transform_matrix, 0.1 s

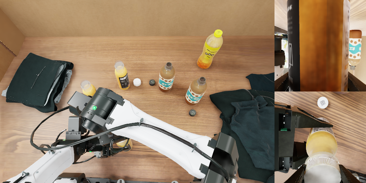R 166 102 188, -1 0 -100, 36 -93 0, 38. L 166 98 89, 15 -92 -35, 99 17 -1, 53. Camera 49 8 752, 44 7 -89, 4 -100 -6
right matrix: 0.932 0.363 -0.010 0.166 0.363 -0.932 -0.004 0.102 -0.011 0.000 -1.000 0.188; gripper: 0.038
left matrix: -0.071 0.986 0.150 0.166 0.344 0.165 -0.924 0.098 -0.936 -0.014 -0.351 0.089; gripper: 0.053

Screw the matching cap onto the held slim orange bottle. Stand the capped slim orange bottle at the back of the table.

right matrix: 0.975 -0.223 -0.017 0.170 -0.224 -0.975 -0.004 0.102 -0.016 0.008 -1.000 0.185; gripper: 0.027
left matrix: -0.059 0.984 0.168 0.170 0.335 0.179 -0.925 0.098 -0.940 0.002 -0.341 0.094; gripper: 0.048
